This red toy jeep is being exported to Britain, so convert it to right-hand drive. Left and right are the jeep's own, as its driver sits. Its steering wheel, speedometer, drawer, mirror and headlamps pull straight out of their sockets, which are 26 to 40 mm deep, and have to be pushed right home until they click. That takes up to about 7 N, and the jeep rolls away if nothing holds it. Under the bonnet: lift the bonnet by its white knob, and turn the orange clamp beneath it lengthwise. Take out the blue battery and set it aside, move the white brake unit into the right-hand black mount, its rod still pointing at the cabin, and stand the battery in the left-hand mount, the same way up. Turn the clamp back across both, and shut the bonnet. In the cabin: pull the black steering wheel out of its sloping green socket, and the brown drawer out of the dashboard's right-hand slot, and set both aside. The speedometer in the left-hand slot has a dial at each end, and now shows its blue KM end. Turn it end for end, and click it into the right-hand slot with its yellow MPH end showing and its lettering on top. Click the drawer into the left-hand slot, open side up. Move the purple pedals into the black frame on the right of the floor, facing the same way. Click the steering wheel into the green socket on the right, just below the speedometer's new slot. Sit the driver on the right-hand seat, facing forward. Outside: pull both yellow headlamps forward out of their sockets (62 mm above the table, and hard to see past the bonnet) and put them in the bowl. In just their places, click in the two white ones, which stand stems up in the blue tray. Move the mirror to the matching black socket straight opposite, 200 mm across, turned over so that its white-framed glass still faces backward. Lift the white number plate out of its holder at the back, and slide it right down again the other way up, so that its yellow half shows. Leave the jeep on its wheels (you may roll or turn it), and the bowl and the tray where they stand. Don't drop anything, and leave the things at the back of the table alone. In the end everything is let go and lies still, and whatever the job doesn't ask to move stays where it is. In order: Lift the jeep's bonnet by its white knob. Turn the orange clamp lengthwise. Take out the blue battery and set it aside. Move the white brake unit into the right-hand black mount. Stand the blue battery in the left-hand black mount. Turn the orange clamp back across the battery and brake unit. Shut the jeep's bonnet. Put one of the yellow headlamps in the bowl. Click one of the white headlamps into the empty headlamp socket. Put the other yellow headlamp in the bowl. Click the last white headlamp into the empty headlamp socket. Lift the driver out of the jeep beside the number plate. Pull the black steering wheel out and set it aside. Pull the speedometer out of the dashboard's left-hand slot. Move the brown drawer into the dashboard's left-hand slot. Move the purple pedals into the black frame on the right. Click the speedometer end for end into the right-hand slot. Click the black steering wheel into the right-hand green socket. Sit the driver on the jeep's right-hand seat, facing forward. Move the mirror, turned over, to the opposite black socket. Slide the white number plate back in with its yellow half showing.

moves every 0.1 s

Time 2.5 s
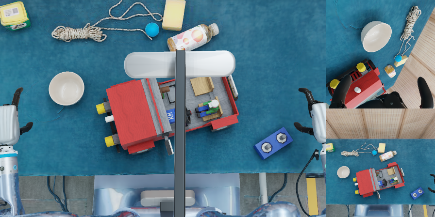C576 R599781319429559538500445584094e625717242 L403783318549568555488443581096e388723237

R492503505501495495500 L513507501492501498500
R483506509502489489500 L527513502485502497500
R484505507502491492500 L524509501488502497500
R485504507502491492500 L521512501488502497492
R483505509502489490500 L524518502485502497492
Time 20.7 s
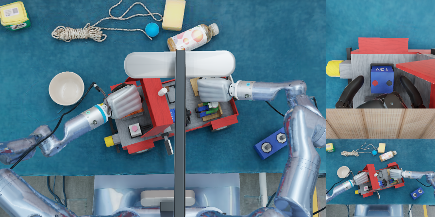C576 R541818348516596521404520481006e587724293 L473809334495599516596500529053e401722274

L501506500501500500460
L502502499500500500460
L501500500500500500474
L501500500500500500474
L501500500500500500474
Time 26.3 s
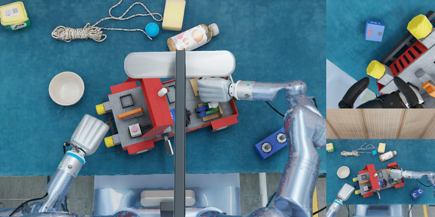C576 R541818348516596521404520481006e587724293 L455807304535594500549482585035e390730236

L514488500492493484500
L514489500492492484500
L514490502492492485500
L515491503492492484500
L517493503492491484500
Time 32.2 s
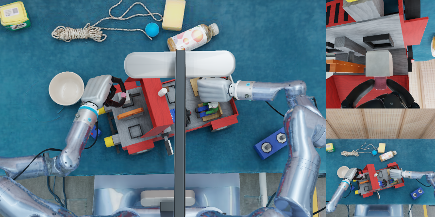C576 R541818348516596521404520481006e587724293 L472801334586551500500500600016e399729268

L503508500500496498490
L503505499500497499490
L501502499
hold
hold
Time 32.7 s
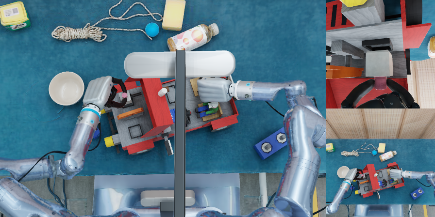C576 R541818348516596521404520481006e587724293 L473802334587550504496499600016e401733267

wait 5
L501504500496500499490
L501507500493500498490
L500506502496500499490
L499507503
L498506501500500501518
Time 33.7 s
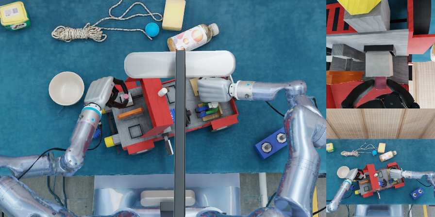C576 R541818348516596521404520481006e587724293 L474804334588548501496505600016e401732269

L498505500499500501518
L500502499500501500514
L500500500500500500505
hold
hold
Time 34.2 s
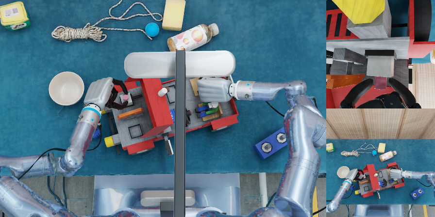C576 R541818348516596521404520481006e587724293 L473806333587549501496506600023e401731268

hold
L489490499501501502500
L477481498503502503500
L475484495506505508500
L482492490507507513500
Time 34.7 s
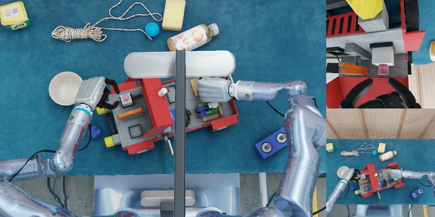C576 R541818348516596521404520481006e587724293 L467801332584554499500502600023e397726266

L487499483507509514505
L485502482507509513505
L484506481506510513509
L485508481505511513509
L484511480504512513512
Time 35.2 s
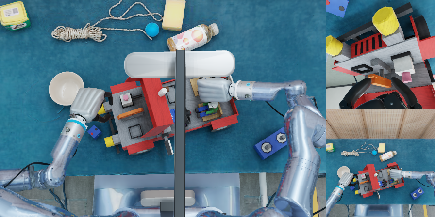C576 R541818348516596521404520481006e587724293 L461803322567574491521493597031e394722261

L484513481504513513509
L482516483504513513512
L483518484504513512510
L483520486504514511513
L483520488503515511510
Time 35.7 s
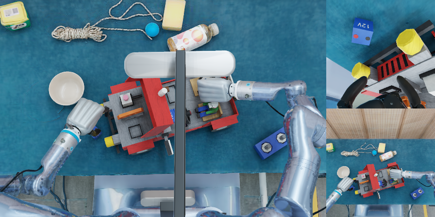C576 R541818348516596521404520481006e587724293 L453811313547586482545493589045e392720258

L484520491503514511508
L487517495503512509505
L490514496502509506500
L495508498501505504500
L496507499501504503500
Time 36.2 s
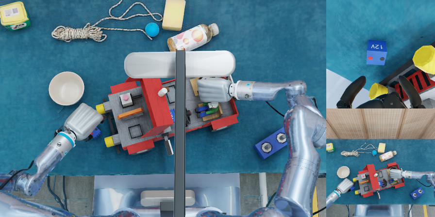C576 R541818348516596521404520481006e587724293 L448818311533592479560497580048e393720259

L497507501501505503500
L495508500501505503500
L496507500501505502500
L496507500501504502500
L497506501501504503500
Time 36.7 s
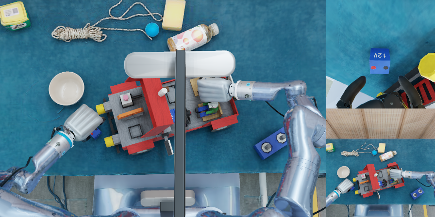C576 R541818348516596521404520481006e587724293 L446822310527594477566499575048e393721261

L497506501500504502500
L498504500
hold
hold
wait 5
L500509501
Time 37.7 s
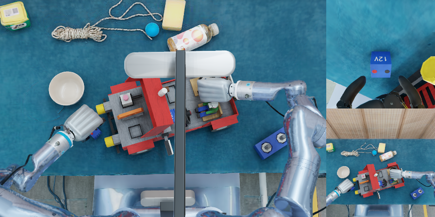C576 R541818348516596521404520481006e587724293 L446824311525594477568500573048e394722262

L500517501
L501517499
L501512499
L500506500500499500460
L500503500500499500460
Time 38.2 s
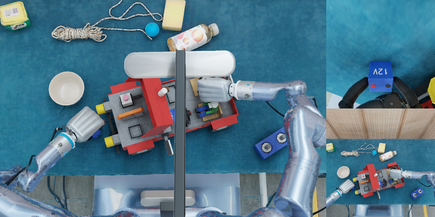C576 R541818348516596521404520481006e587724293 L446830311525594477568500573033e396727262

L500500500500499500470
L500500500500499500474
L499500500500499500474
L499500500500500500474
L502486500
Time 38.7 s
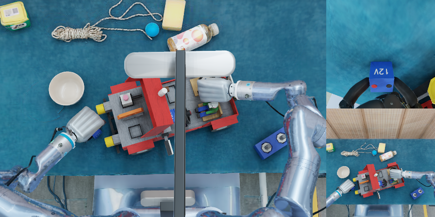C576 R541818348516596521404520481006e587724293 L446829310525594477568500573031e395726262

L504471500500502500490
L510456502500505499490
L513451501501508500490
L517449501501509500490
L519450500501509500490
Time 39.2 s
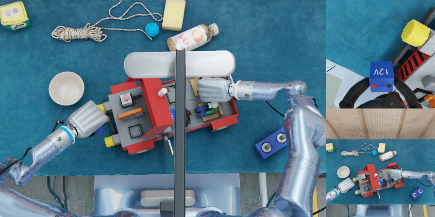C576 R541818348516596521404520481006e587724293 L452808310523594474575500566031e394707265

L523452500501511500490
L526454499501512501490
L530467500501514501490
L534480499501514500490
L526490498501511501490
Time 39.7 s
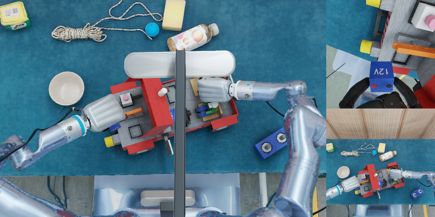C576 R541818348516596521404520481006e587724293 L465792310517594470587500550031e399692270

L524504498501510500490
L524516498501510500490
L524520497500510500490
L515512499500506500490
L509511500500504500490
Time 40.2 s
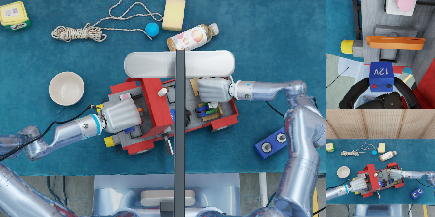C576 R541818348516596521404520481006e587724293 L476798309513594468593500536031e403699277

L507513500500504500490
L508513499500504500490
L507510499
L505508499500502500490
L504507500
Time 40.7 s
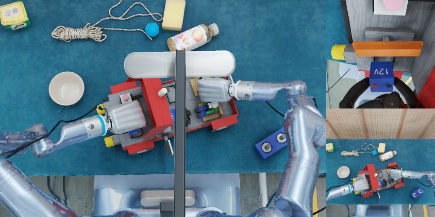C576 R541818348516596521404520481006e587724293 L479803309511594467595500532031e405704280

L504507500501502500490
L504507500
L504507500500502500490
L503504500
L502501500
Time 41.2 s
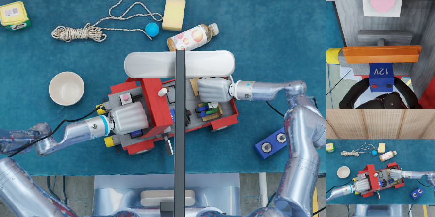C576 R541818348516596521404520481006e587724293 L480806309510594467595500530031e406707281

hold
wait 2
L500503500
L499507499499501500490
L499509499
L499509500
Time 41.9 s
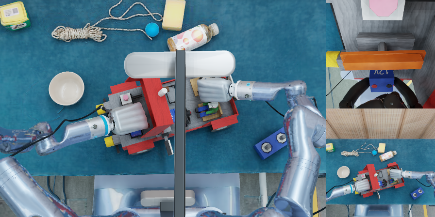C576 R541818348516596521404520481006e587724293 L480809308510594466596500529031e407708282

L501505500500500500516
L500502499500500500516
L500500500500500500514
L500500500500500500505
hold
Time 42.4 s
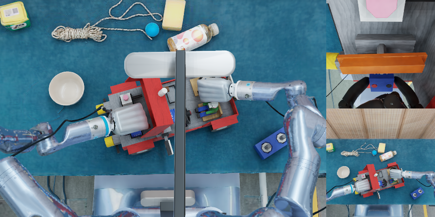C576 R541818348516596521404520481006e587724293 L480809308510594466596500529035e407709282

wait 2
L499486500499498500500
L499472501497496499500
L497475504494490498500
L494487503492486498500
L491494501490484499507
